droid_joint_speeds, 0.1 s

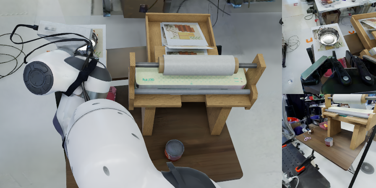R joints 48 35 -28 -95 -44 160 -103, 759 304 336, 73 -13 -67, -18 -98 0, 33. Camera 136 190 1093, 54 -7 -84, -4 -100 6

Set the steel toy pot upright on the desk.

[-0.39, 0.35, 0.23, 0.50, 0.21, -0.02, -0.31, 0.63]
